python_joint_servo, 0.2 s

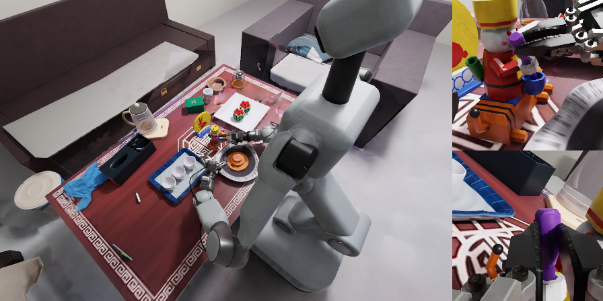R joints -71 68 0 85 -18 27 -1, 447 21 113, 75 66 -5, 60 -63 50, 15. L joints 62 -43 14 -78 -40 -38 36, 390 99 108, 50 -86 -8, -87 -50 0, 96. Camera -49 535 1035, 36 -43 -83, -76 -65 0
right.servo_j([-1.241, 1.190, 0.008, 1.481, -0.319, 0.464, -0.026])
right.gripper.move(0.015)
left.servo_j([1.082, -0.753, 0.237, -1.365, -0.707, -0.664, 0.628])
left.gripper.move(0.096)

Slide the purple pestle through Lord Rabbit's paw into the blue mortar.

right.gripper.move(0.028)
left.gripper.move(0.097)
